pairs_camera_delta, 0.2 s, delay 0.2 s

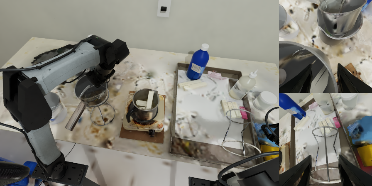R 490 142 575, -1 -18 98, 83 55 11, 52. L -185 -60 684, -40 22 89, 62 -64 44, 48. Camera 741, 0 -60 -80

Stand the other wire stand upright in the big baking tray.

R: position x=-12 y=+21 z=+16 rotation rx=+6.8 ry=-0.3 rz=+0.2 | L: position x=+14 y=-30 z=-39 rotation rx=+2.4 ry=+2.0 rz=+1.9 grip=+1
